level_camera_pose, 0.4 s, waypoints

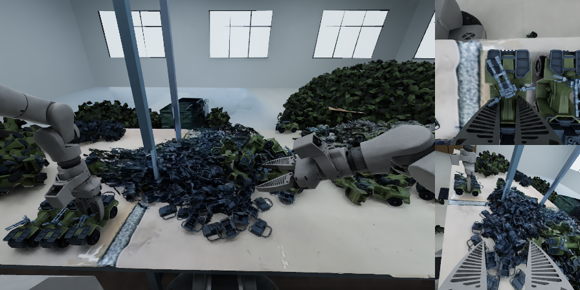R 152 353 463, -66 57 49, 40 -30 87, 85. L -455 541 460, 0 100 1, -100 0 5, 29. Base. Camera 605, 0 46 89, 100 0 0
R538588366434557549540470587085 L386635365500600501400500505029 B500500500

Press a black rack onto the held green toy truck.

R538588366434557549540470587086 L386640365500600500400500505000
